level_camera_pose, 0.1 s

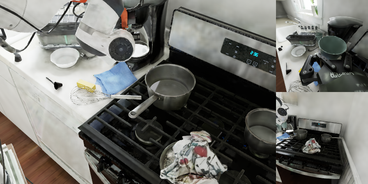R -68 600 957, -6 43 90, 100 -3 8, 80. Camera 839, 0 69 72, 100 0 0
R483650489494543590600497508080

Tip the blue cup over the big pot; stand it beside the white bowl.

R470657499489542590599500512040
